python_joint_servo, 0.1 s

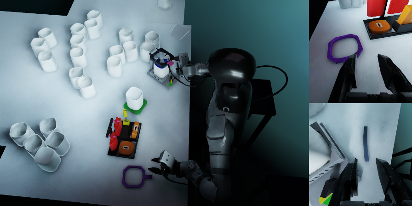R joints -9 -42 12 -14 91 8 -82, 249 -310 34, 34 -55 -76, -85 -53 0, 31. L joints 24 68 -35 -21 -42 -27 42, 206 233 40, 92 8 -38, 5 -100 -8, 36. Camera 58 608 1090, 20 -53 -83, -94 -35 0
right.servo_j([-0.162, -0.729, 0.203, -0.237, 1.591, 0.144, -1.437])
right.gripper.move(0.031)
left.servo_j([0.422, 1.191, -0.610, -0.364, -0.736, -0.472, 0.737])
left.gripper.move(0.036)

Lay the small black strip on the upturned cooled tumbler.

right.servo_j([-0.162, -0.729, 0.203, -0.237, 1.590, 0.144, -1.437])
right.gripper.move(0.030)
left.servo_j([0.519, 1.171, -0.577, -0.418, -0.921, -0.510, 0.843])
